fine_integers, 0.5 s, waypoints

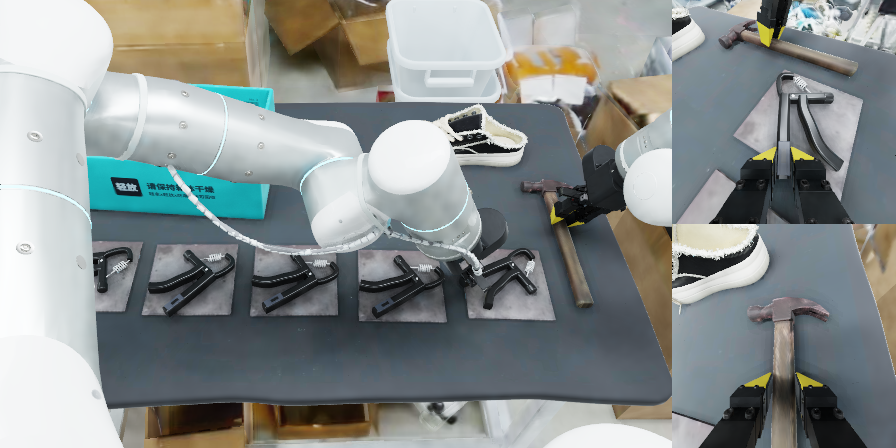R 830 -471 20, 24 28 -93, -1 -96 -29, 28. L 698 -270 23, 20 -39 -90, -89 -45 0, 16. Camera 141 -4 849, 63 -3 -77, -2 -100 2
83042,-47140,1990,-28276,666,-3480,2768,69797,-27033,2335,24259,-14981,5639,1583

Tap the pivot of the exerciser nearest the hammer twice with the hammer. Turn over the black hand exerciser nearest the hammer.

78196,-46031,8700,-28273,666,-3482,0,69797,-27033,2335,24261,-14982,5637,0
